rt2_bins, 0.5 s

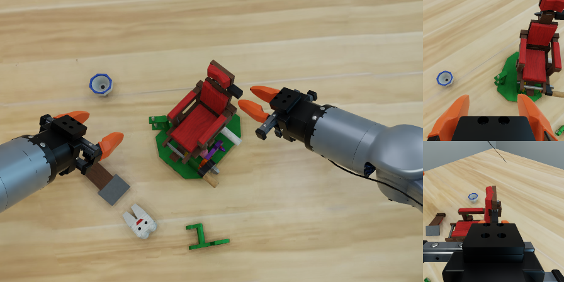R 368 -76 225, 61 62 -50, 69 -72 -4, 24. L 336 152 234, 56 -41 -72, -60 -80 -1, 55. Camera 138 1 756, 30 -2 -95, -8 -100 0

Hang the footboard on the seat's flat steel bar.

0 113 139 136 120 133 129 59 124 142 127 131 132 133 96
